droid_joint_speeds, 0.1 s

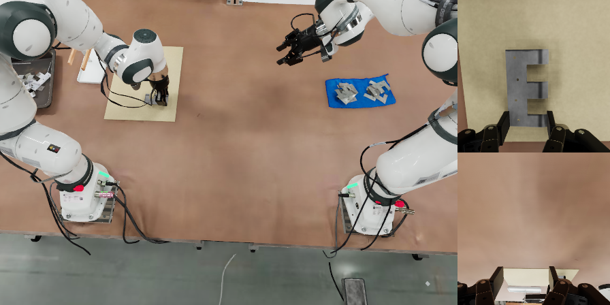R joints 18 11 6 -128 68 140 59, 495 -180 177, 2 69 -72, -100 1 -2, 63. L joints -20 14 -12 -147 13 160 -132, 366 282 30, -1 1 -100, 100 -1 -1, 51. Camera -285 1 1067, 37 0 -93, 4 -100 2

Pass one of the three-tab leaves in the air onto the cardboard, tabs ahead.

[-0.01, -0.03, -0.03, -0.03, -0.11, 0.01, 0.00, 0.30, -0.03, 0.03, 0.04, -0.01, 0.04, 0.05, -0.06, 0.64]
